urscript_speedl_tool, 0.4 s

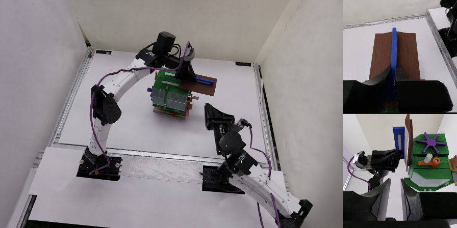R 166 636 370, -3 -3 100, -4 100 3, 20. L 117 629 515, 93 26 -26, -27 1 -96, 8. Camera 922, 2 88 47, 100 -2 0

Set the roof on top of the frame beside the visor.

speedl(in_tool([-0.001, 0.001, 0.000, 0.00, 0.00, -0.01]), a=5) # right
rq_move(197) # right
speedl(in_tool([0.000, -0.002, 0.000, 0.00, 0.00, 0.00]), a=5) # left
rq_move(255) # left
